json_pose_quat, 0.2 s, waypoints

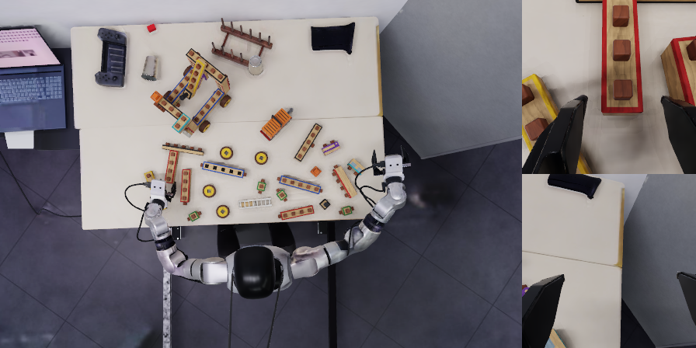R 337 -458 239, 88 -8 -46, 3 -97 23, 83. L 303 328 46, 68 -18 -71, -25 -97 1, 52. Camera 240 -24 1505, 5 -1 -100, -9 -100 0
{"right": {"position": [0.337, -0.458, 0.239], "rotation": [0.093, 0.853, 0.073, 0.509], "gripper": 0.083}, "left": {"position": [0.303, 0.328, 0.046], "rotation": [0.052, 0.917, -0.113, 0.379], "gripper": 0.052}}

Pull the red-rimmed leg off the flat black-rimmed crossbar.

{"right": {"position": [0.337, -0.458, 0.240], "rotation": [0.093, 0.853, 0.072, 0.509]}, "left": {"position": [0.300, 0.330, 0.043], "rotation": [0.047, 0.920, -0.109, 0.375], "gripper": 0.051}}
